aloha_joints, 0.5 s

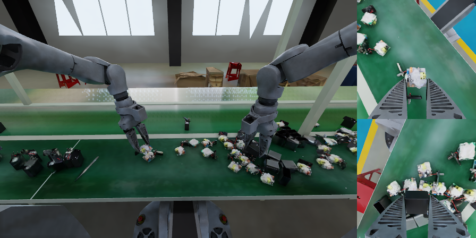R joints 50 -43 -158 -109 25 -10 53, 222 -314 108, 3 -12 -99, 87 49 -3, 58. L joints -24 39 136 -73 -36 -17 -65, 267 191 90, -14 -24 -96, -83 55 -1, 50. Base. Camera -236 22 570, 84 0 -55, 0 -100 0
[-0.414, 0.682, 2.372, -1.280, -0.622, -0.301, -1.140, 0.42, 0.873, -0.747, -2.765, -1.895, 0.430, -0.177, 0.933, 0.48, 0.000, 0.000, 0.000]

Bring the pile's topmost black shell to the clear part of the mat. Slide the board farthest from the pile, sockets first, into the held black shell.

[-0.459, 0.578, 2.354, -1.426, -0.618, -0.160, -1.084, 0.33, 0.974, -0.923, -2.811, -2.239, -0.162, 0.120, 0.721, 0.39, 0.000, 0.000, -0.001]
